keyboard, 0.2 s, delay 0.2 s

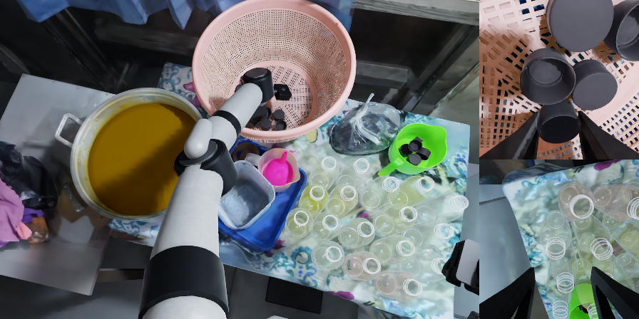R 316 645 -11, -5 100 -6, -89 -2 45, 48. L -55 890 411, -4 99 -15, 31 -14 -94, 34. Camera 919, -10 95 31, 99 10 0

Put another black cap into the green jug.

L> f1 x7
